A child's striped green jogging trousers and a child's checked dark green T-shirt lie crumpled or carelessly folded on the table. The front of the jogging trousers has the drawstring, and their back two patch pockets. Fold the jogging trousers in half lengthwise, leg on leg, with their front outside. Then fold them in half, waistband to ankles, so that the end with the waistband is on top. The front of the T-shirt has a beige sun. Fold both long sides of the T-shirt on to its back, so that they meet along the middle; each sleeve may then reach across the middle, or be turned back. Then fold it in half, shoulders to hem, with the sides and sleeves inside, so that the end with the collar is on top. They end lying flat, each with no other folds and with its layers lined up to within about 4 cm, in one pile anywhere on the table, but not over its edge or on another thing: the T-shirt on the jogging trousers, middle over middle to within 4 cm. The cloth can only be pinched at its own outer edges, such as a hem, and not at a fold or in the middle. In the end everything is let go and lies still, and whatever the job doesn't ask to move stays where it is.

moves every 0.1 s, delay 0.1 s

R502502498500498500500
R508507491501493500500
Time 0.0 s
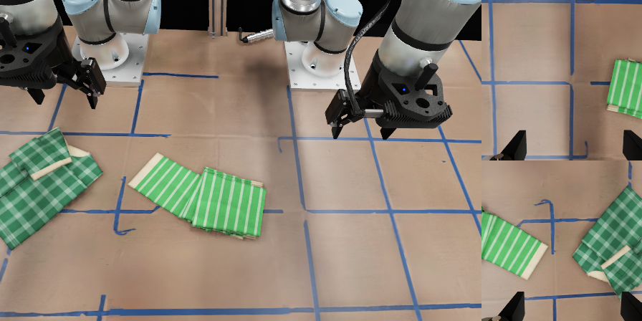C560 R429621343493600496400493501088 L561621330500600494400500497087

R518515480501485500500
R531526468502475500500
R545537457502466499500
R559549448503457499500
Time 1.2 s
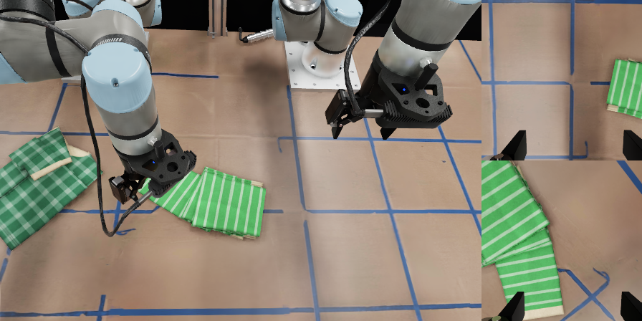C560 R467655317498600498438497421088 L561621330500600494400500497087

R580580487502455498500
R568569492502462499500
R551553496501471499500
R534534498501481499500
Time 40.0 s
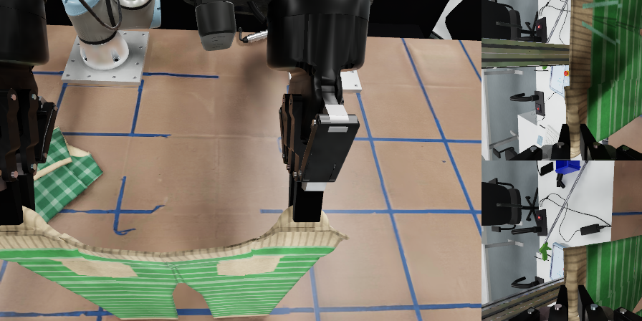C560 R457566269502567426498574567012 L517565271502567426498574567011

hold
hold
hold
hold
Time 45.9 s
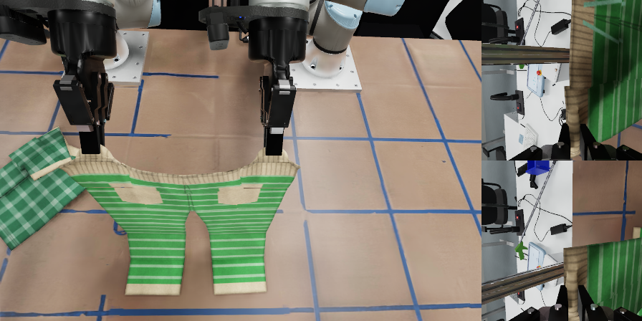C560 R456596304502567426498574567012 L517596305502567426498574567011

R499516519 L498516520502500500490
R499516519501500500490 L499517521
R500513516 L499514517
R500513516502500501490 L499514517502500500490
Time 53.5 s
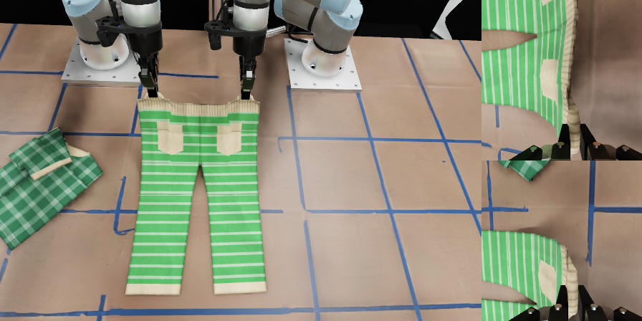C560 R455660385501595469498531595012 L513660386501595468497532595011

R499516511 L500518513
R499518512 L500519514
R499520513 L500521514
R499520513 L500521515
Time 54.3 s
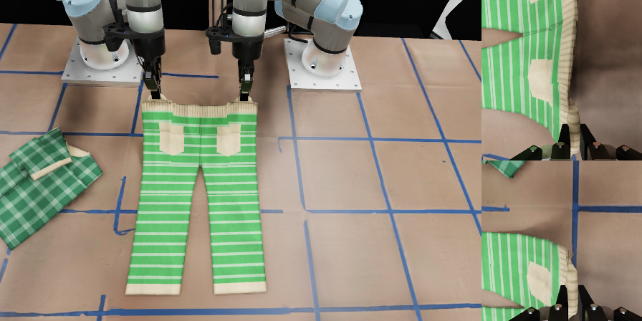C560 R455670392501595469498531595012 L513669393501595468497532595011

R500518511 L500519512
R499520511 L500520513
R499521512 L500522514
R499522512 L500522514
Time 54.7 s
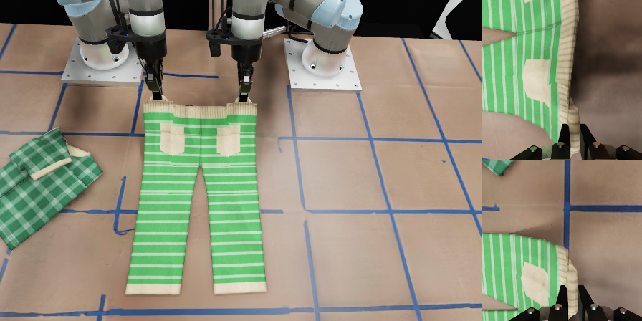C560 R455673394501595469498531595012 L513673395501595468497532595011

R499521512 L500522514
R500521512 L500521513
R500517510 L500518511
R500516509 L500517510
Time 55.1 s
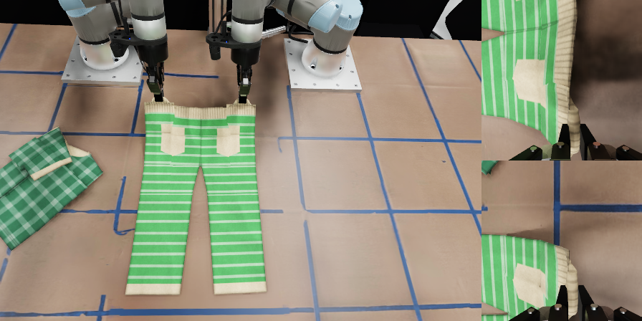C560 R455679397501595469498531595012 L513678398501595468497532595011

R500515508 L501516509
R499515507 L501516509
R499514507 L501515508
R499513506 L500514508
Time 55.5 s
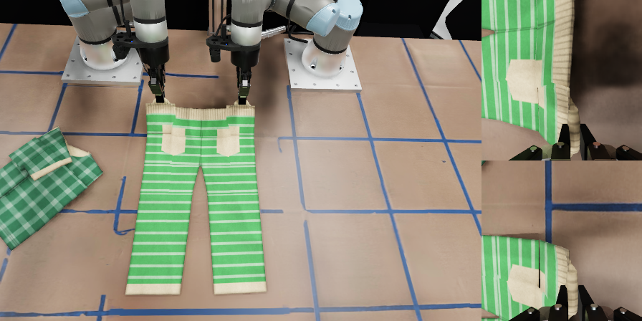C560 R455682399501595469498531595012 L513681400501595468497532595011

R500512506 L500513507
R500511505 L500512507
R500510505 L501511506
R500510504 L501510506
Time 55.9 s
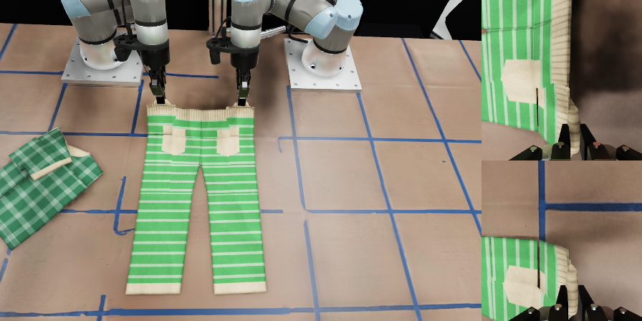C560 R455685400501595469498531595012 L512684401501595468497532595011

R500509504 L501509505
R500508504 L501508505
R500507503 L500507504
R500506503 L500506504
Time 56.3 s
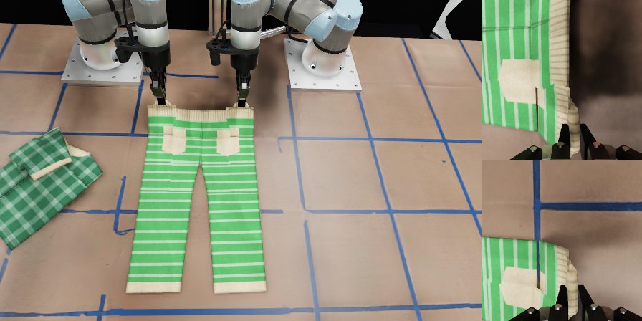C560 R455686401501595469498531595012 L513686402501595468497532595011

R499506503 L500506504
R499506503 L501506504
R499506503 L501506503
R499506503 L501505503
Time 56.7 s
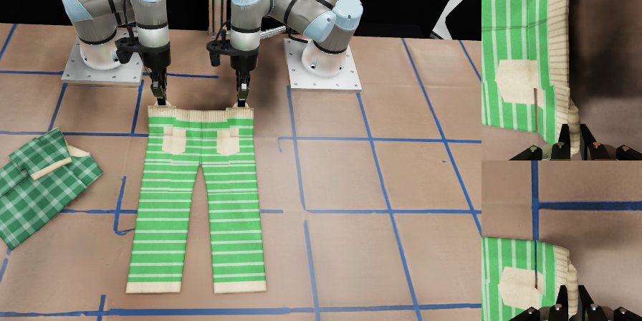C560 R455687401501595468498532595012 L512687403501595468497532595011

R499506503 L501505503
R499506503 L501505504
R500506503 L501506504
R500506503 L501506504
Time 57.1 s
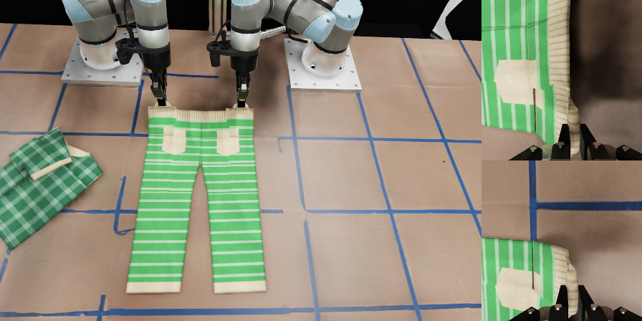C560 R455688402501595468498532595012 L512688403501595468497532595011

R500506503 L501507504
R499506503 L501506504
R499506503 L501506504
R499505503 L501505504
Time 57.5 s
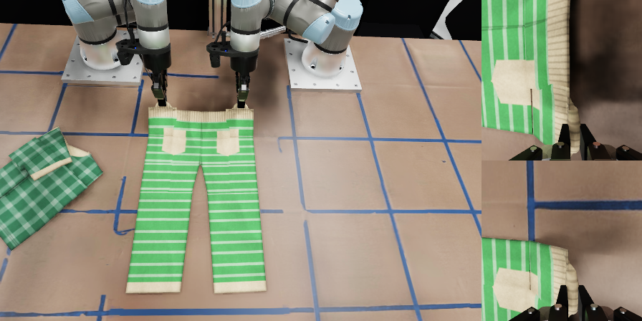C560 R455689402501595468498532595012 L512689403501595468497532595011

R499504503 L501505504
R499503502 L501504503
R500502502 L501503503
R500502502 L501503503
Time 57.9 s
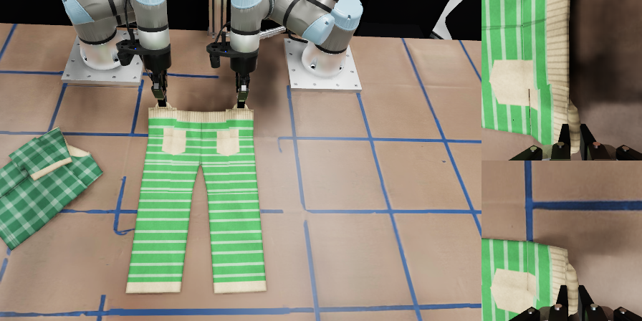C560 R455690402501595468498532595012 L512689403501595468497532595011

R500502502 L501502503
L501502503
L501502503
L501502503
L501502502
L501502502
L501501501
L501501501
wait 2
R500498499500500500514 L501500501501501500514
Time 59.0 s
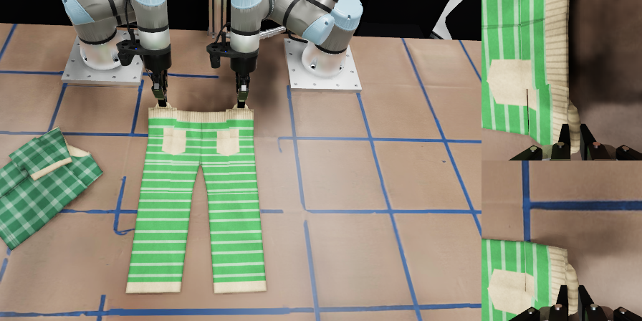C560 R455690403501595469498531595012 L512690404501595468497532595011

R500497499500500500511 L501498501501501500511
R500496499500500500521 L500497501501500500521
R500494499500500500521 L500496500501500500521
R500489499500500500514 L500490500500500501513
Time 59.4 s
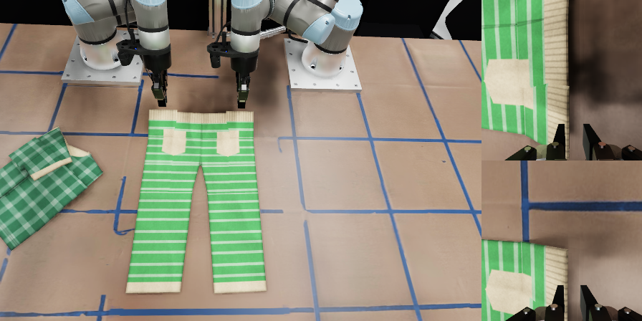C560 R454690403501595469497531595023 L513690404501595470498530595022

R500484500500500500509 L499485500500500501509
R500480501 L499480501
R501477502 L499477502
R501475502 L499475502
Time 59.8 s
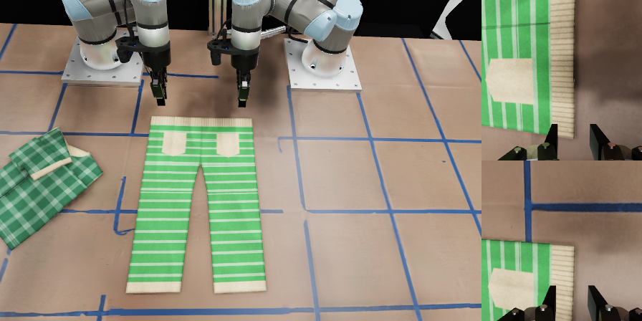C560 R454687404500595470497530595032 L513687405501595470498530595032

R501477502 L499477502
R500477502 L498477502
R500477502 L498477502
R500482501 L499482501
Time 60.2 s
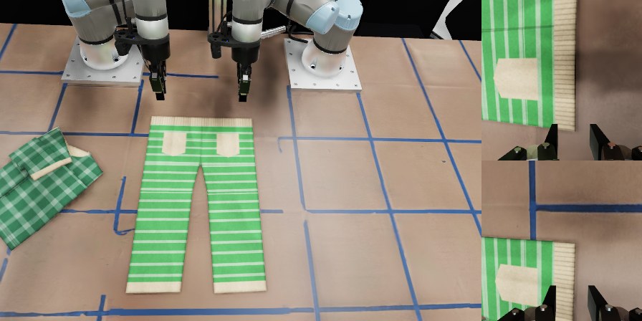C560 R454682404500595470497530595032 L513681406501595470498530595032

R501486500 L499487501
R501491499 L499492500
R501494499 L499495499
R501496499 L499497499
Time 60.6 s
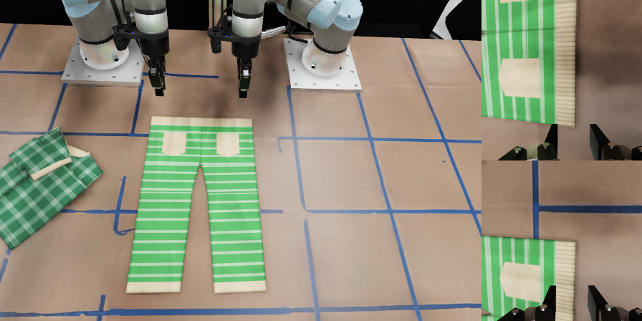C560 R454679405500595470497530595032 L513679406501595470498530595032

R500497499 L499497499
R500498499 L499498499
L499499499
hold
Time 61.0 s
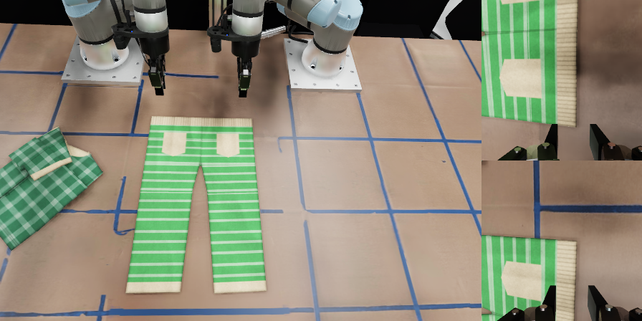C560 R454678405501595469497531595032 L513678406501595470498530595032

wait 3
L499499498
L494497493500497500500
L487493485501494501500
L479489475502490503500
L470485464503486504500
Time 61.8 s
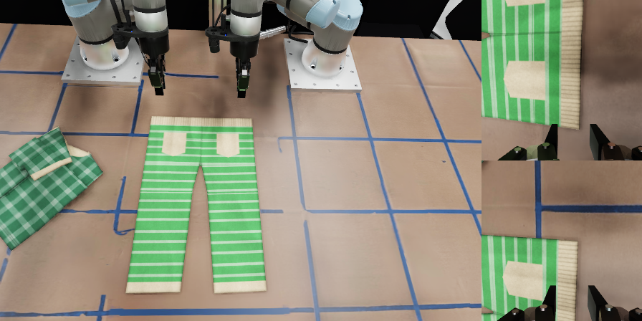C560 R454678404501595469498531595032 L511677404501595470496530595032

L461482453504482505500
L454480442505478506500
L447479432505474507500
L441480423506471507500
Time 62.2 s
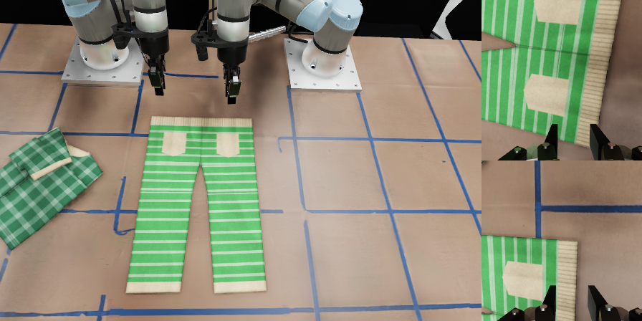C560 R454678404501595469498531595032 L501672392501596473479527594032

L437481416506468508500
L434485410507465508500
L433489406507463508500
L433494403508462508500
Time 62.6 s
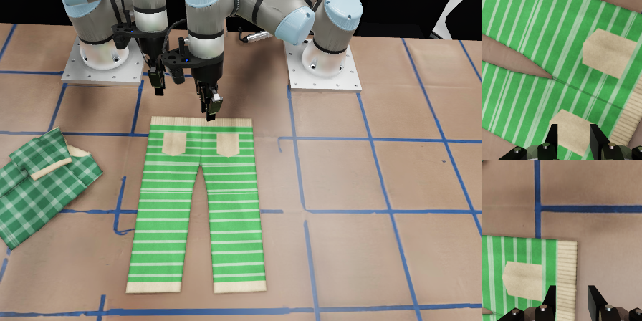C560 R454678404501595469497531595032 L487668374501597477456521587032

L435499401508460507500
L437505402508460507500
L441511403508459506500
L445516407508460506500
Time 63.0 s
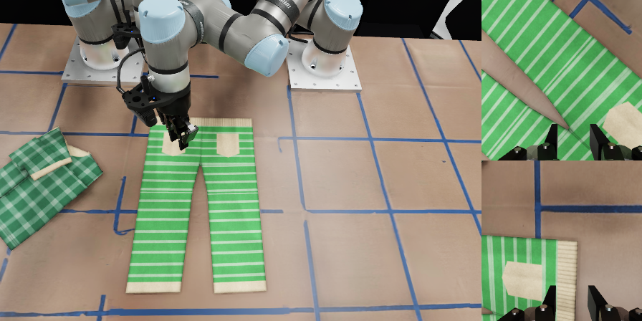C560 R454678404501595469497531595032 L469667348501599485426511567032

L450521411508460505500
L455525417508461505500
L461529424507463504500
L466531431507465503500
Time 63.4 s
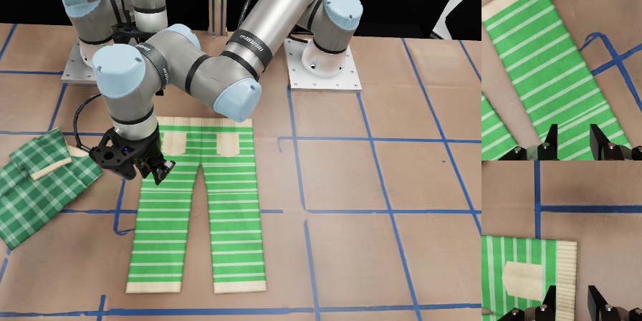C560 R454678404501595469497531595032 L457672327501600491408504540032

L472532439507467503500
L477531447506470502500
L482529455506474502500
L486526464505478501500
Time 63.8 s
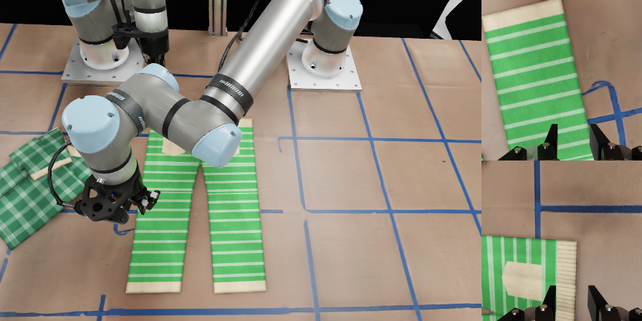C560 R454678404501595469498531595032 L451679314500600496402501517032

L490521472504482501500
L494516480503487500500
L497510488502492500500
L499506493501495500500
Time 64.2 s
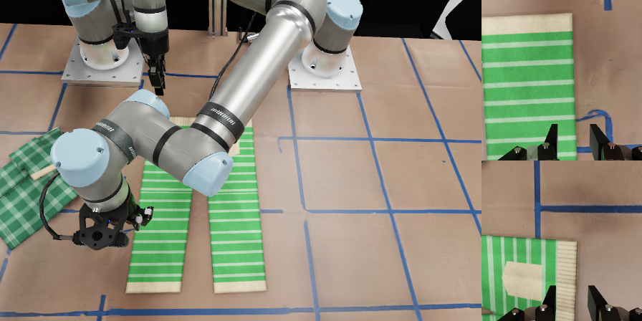C560 R454678404501595469498531595032 L448684306500600499400500502032

L500504496
L501502498
hold
hold
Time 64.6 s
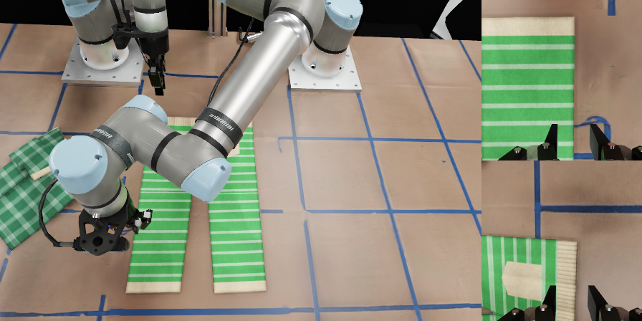C560 R454678404501595469498531595032 L447685305500600500400500498032

R500500498500501499500
R500500495501505498500
R500500491502511497500
R500500485504519495500
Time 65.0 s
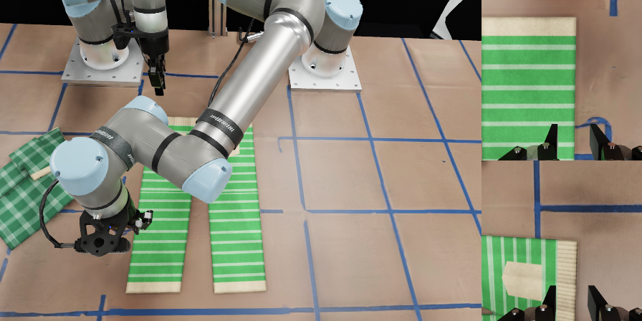C560 R454678404501595470500530595032 L448685305500600500400500498032

R500500478506527494500
R499501473507535492500
R497502467508541491500
R496503462509547491500
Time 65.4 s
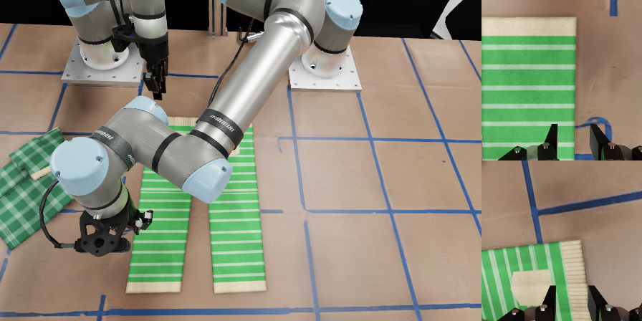C560 R454678399500597474523525594032 L448685305500600500400500498032

R494505459510551491500
R493506456511555491500
R491508454511557491500
R489509453511558492500
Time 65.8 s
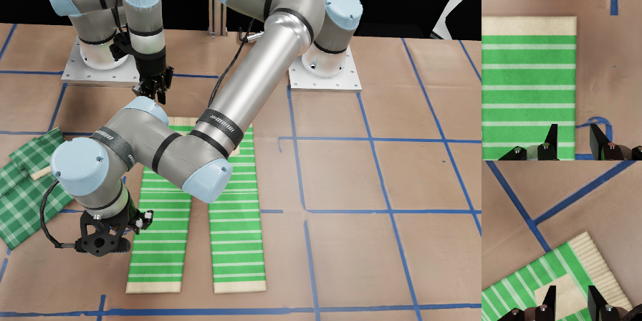C560 R453679389498599483562515577032 L448685305500600500400500498032

R488511453510557492500
R487511455510555494500
R486512458509552495500
R486512462509547496500
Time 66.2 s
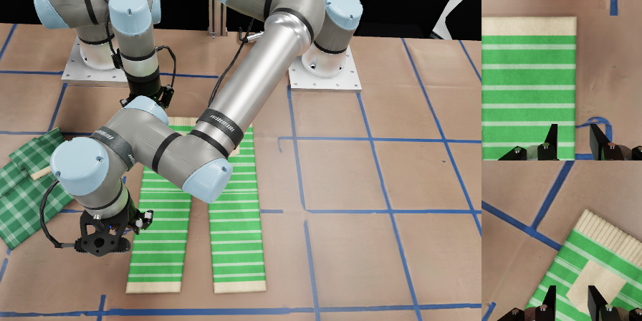C560 R451681379498600491589506546032 L448685305500600500400500498032

R487511467508541497500
R489510473506533497500
R491507480504524498500
R494505487503516499500
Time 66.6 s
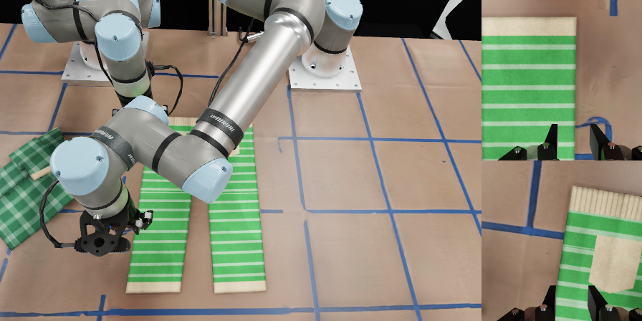C560 R448684371499600498599501513032 L448685305500600500400500498032

R496503493502509499500
R498502496501505500500
R499501498
hold
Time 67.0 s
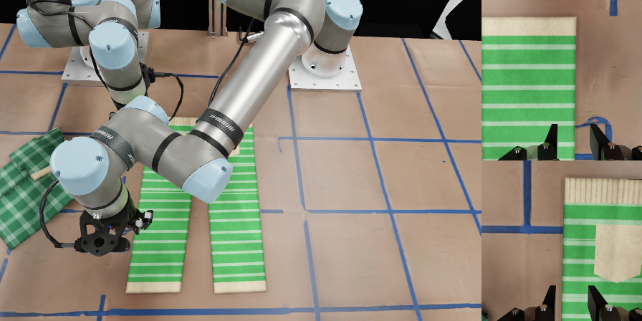C560 R447685369500600500600500502032 L448685305500600500400500498032

hold
hold
hold
hold
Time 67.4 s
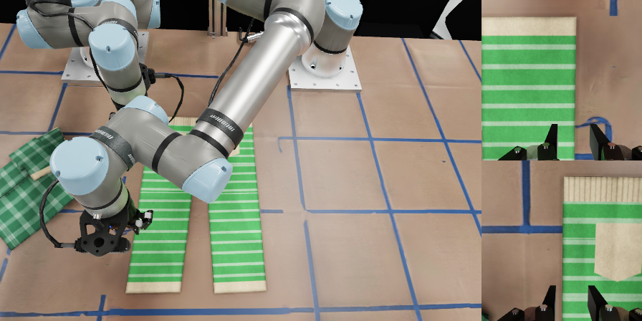C560 R447685368500600500600500501032 L448685305500600500400500498032

R499506501 L500506500
R499512501 L499512500
R499518502 L499518500
R499522503 L500524501
R499524503 L500527501
R500520502 L501524501
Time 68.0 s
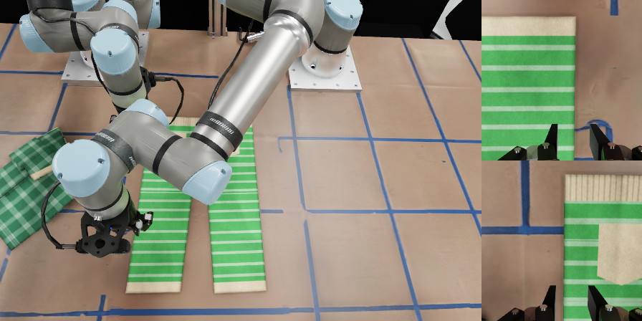C560 R446689369500600500600500501032 L447688304500600500400500498032

R500520502 L501524501
R500520501 L501523501
R500520501 L501523501
R500520501 L501523501
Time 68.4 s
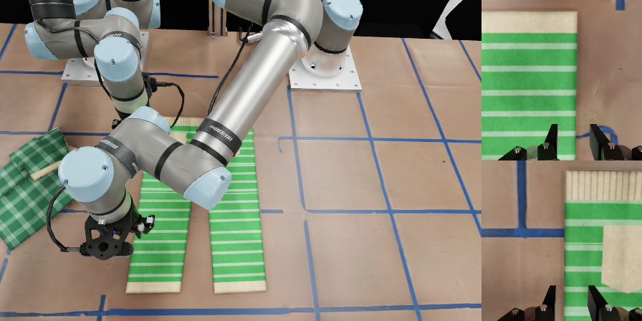C560 R446693369500600500600500501032 L447693305500600500400500498032

R500518501 L501522501
R500515501 L501518501
R500513501 L501517501
R500512501 L501515501
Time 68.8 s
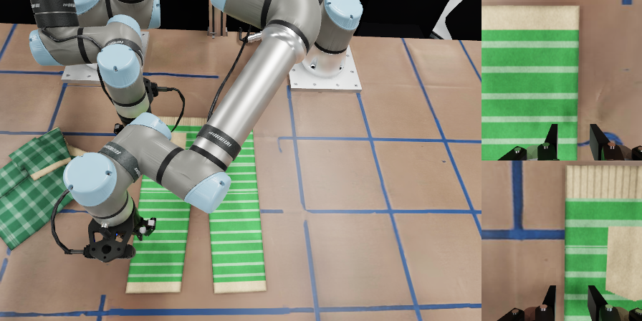C560 R446698369500600500600500501032 L447697305500600500400500498032

R500509501 L501513501
R500506501500500500468 L501510501501500500468
R500504501500500500468 L501507501501500500468
R500502501500500500468 L501505501501500500468
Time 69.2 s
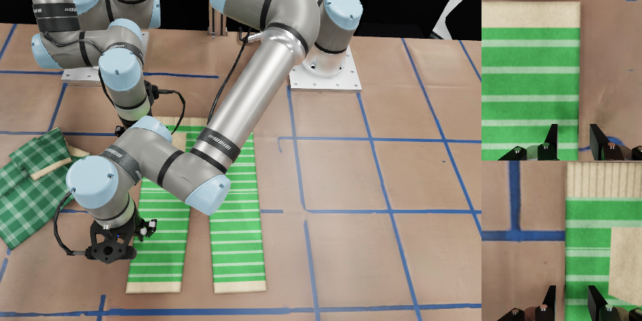C560 R446700369500600500600500501032 L447699305500600500400500498031

L501504501
R500501501500500500481 L501504500500500500483
R500501500500500500488 L501503500500500500488
R500501500500500500488 L501503500500500500488
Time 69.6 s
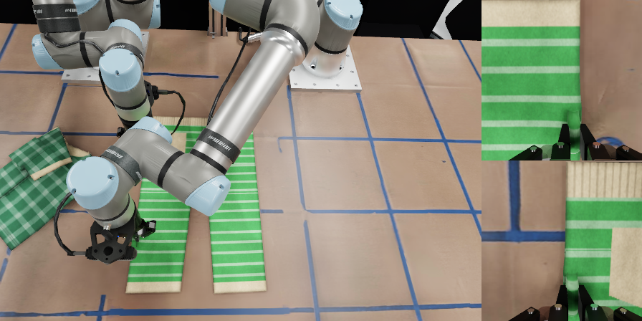C560 R446700369500600500600500501012 L447700305500600500400500498011

R500500500500500500488 L501502500500500500488
hold
hold
hold
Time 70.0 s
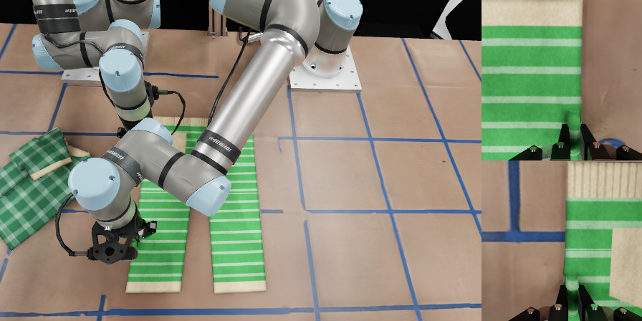C560 R446700369500600500600500501012 L448701305500600500400500498011

hold
R501494500 L500493500
R502488500 L501487500
R502482500 L501481500
R503478499 L501475499
R503479499 L501476499
R502484499 L501481499
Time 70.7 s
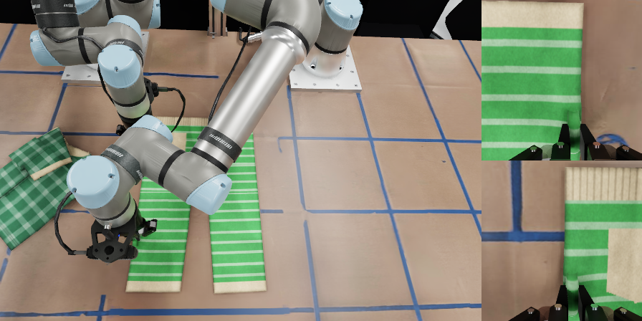C560 R447696369500600500600500501012 L448697305500600500400500498011

R502490499 L500487499
R501494499 L500491499
R501497499 L500493499
R501498499 L500495499
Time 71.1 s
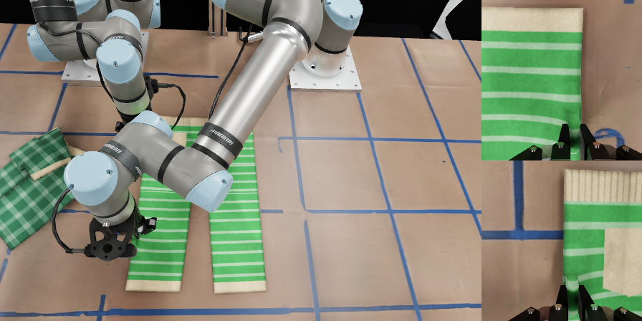C560 R447694369500600500600500501012 L448695305500600500400500498011

L500495499
L500496499
L499497499
hold
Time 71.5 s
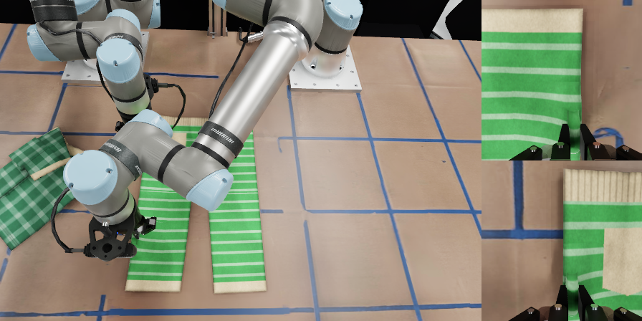C560 R447694369500600500600500501012 L448694305500600500400500498011

hold
hold
hold
hold
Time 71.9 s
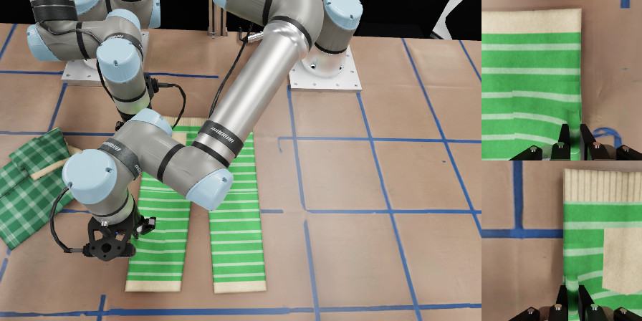C560 R447694369500600500600500501012 L448694305500600500400500498011

L500502501
L500502501
L500502501
L500502501
hold
R501495500 L502496501
R503489501 L504490501
R505483501 L506485501
R506482500 L507482500
R508481500 L509479499
R509480500 L510478499
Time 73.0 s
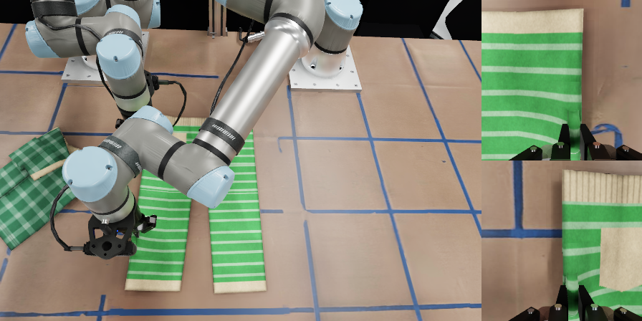C560 R448691369500600500600500501012 L449692305500600500400500498011

R510479500 L511477499
R511478500 L512476499
R512478500 L513476499
R512478500 L513475499
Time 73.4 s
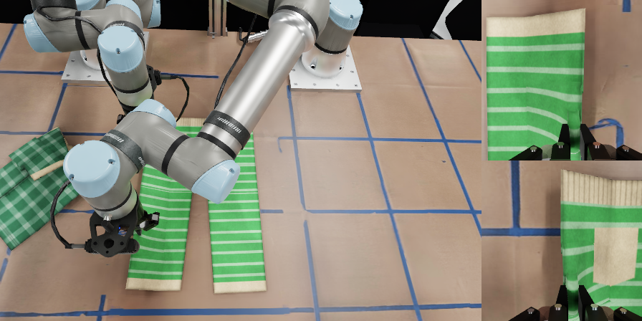C560 R450686369500600500600500501012 L451687305500600500400500498011

R511480500 L512478499
R512481500 L513479499
R513482500 L514479499
R515482500 L516479499
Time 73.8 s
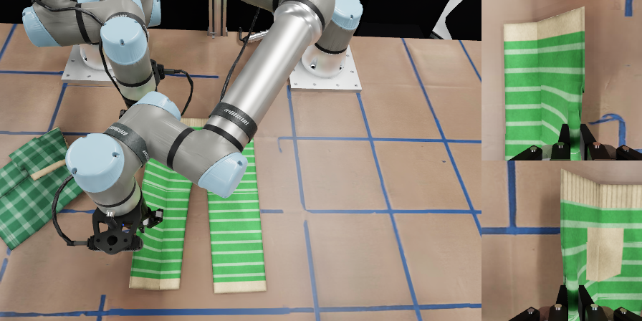C560 R453681369500600500600500501012 L454682305500600500400500498011

R516481500 L517479499
R516481500 L518479499
R517481500 L518479500
R516482500 L517480500
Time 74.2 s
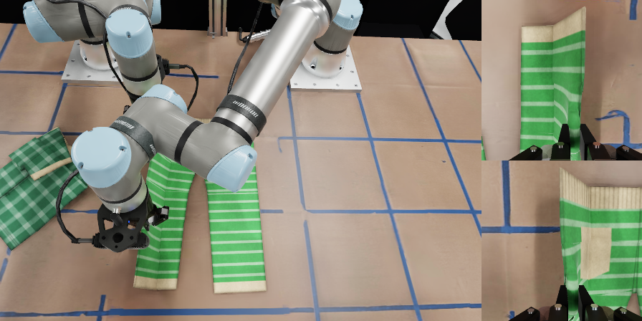C560 R457676369500600500600500501012 L458678305500600500400500498011

R517483500500500501490 L518481500500500501490
R518484501500500502490 L519482499500500502490
R519485501500500503490 L520483499500500504490
R520486501500499504490 L521483499500500504490
